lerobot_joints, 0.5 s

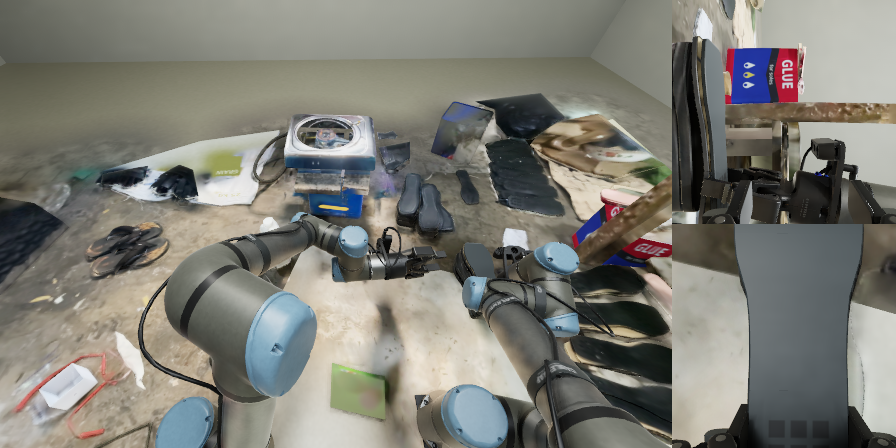R joints -103 -74 -140 -46 92 -8, 319 -510 108, 21 -2 -98, -11 -99 0, 63. L joints -121 -115 -100 -146 -35 91, 377 -333 220, 9 -100 0, 0 0 100, 66. Camera -54 -4 928, 64 -3 -77, -4 -100 0
{"right_j1.pos": -103.5, "right_j2.pos": -74.4, "right_j3.pos": -139.7, "right_j4.pos": -45.7, "right_j5.pos": 92.0, "right_j6.pos": -7.5, "right_grip.pos": 72, "left_j1.pos": -120.8, "left_j2.pos": -115.1, "left_j3.pos": -99.9, "left_j4.pos": -146.3, "left_j5.pos": -34.6, "left_j6.pos": 90.8, "left_grip.pos": 75}

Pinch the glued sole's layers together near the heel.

{"right_j1.pos": -102.6, "right_j2.pos": -81.0, "right_j3.pos": -132.8, "right_j4.pos": -57.4, "right_j5.pos": 90.8, "right_j6.pos": -6.6, "right_grip.pos": 33, "left_j1.pos": -120.8, "left_j2.pos": -115.1, "left_j3.pos": -99.9, "left_j4.pos": -146.3, "left_j5.pos": -34.6, "left_j6.pos": 90.8, "left_grip.pos": 75}
